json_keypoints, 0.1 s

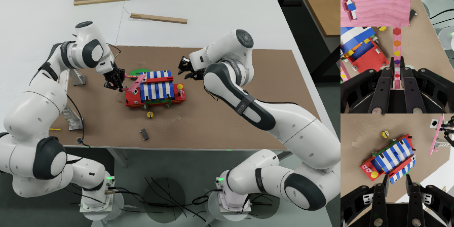R 386 -76 395, 26 48 -84, 27 80 54, 35. L 386 228 271, -19 -24 -95, -87 50 5, 11. Camera -189 -7 1126, 46 -1 -89, 0 -100 2
{"right": {"points": [355.5, -134.0, 495.5, 379.1, -97.9, 380.2, 393.8, -54.4, 409.8]}, "left": {"points": [409.1, 256.7, 385.4, 372.8, 235.6, 272.0, 399.4, 220.4, 270.4]}}

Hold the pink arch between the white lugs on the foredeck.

{"right": {"points": [351.4, -123.1, 486.2, 376.1, -78.2, 374.4, 385.0, -35.5, 406.7]}, "left": {"points": [397.7, 228.6, 380.2, 365.6, 193.9, 269.5, 383.8, 185.7, 268.6]}}
